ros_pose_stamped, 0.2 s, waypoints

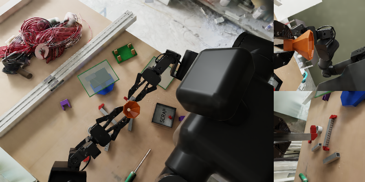R 266 54 200, 11 86 -50, -97 0 -23, 18. L 239 121 274, -14 -98 -14, -92 18 -34, 25. Camera 137 185 964, 17 -22 -96, -79 -62 0
right_pose: {position: {x: 0.2662, y: 0.0542, z: 0.2001}, orientation: {x: -0.651, y: 0.569, z: 0.278, w: 0.419}}
right_gripper: {position: 0.0180}
left_pose: {position: {x: 0.2392, y: 0.1211, z: 0.2740}, orientation: {x: 0.389, y: -0.647, z: 0.509, w: 0.413}}
left_gripper: {position: 0.0249}

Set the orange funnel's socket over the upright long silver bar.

right_pose: {position: {x: 0.2663, y: 0.0541, z: 0.2001}, orientation: {x: -0.651, y: 0.569, z: 0.278, w: 0.419}}
right_gripper: {position: 0.0000}
left_pose: {position: {x: 0.2383, y: 0.1029, z: 0.2856}, orientation: {x: 0.407, y: -0.615, z: 0.526, w: 0.424}}
left_gripper: {position: 0.0000}
